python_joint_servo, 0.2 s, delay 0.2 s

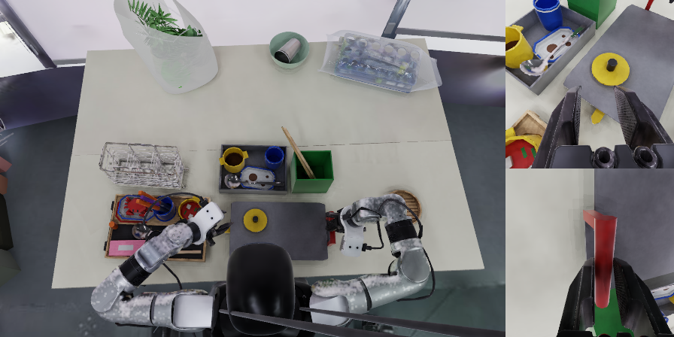R joints -44 -84 35 7 -22 -78 49, 207 -204 76, 2 34 -94, 5 94 34, 15. L joints -14 76 -3 -47 -73 47 -11, 227 78 118, 42 -67 -61, -84 -54 0, 30. Camera -26 20 1103, 37 -1 -93, -3 -100 0
right.servo_j([-0.776, -1.461, 0.615, 0.118, -0.390, -1.369, 0.854])
right.gripper.move(0.015)
left.servo_j([-0.247, 1.334, -0.050, -0.812, -1.274, 0.816, -0.194])
left.gripper.move(0.030)

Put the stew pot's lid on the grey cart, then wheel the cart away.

right.servo_j([-0.760, -1.468, 0.583, 0.168, -0.436, -1.430, 0.820])
right.gripper.move(0.000)
left.servo_j([-0.253, 1.345, -0.062, -0.804, -1.276, 0.806, -0.201])
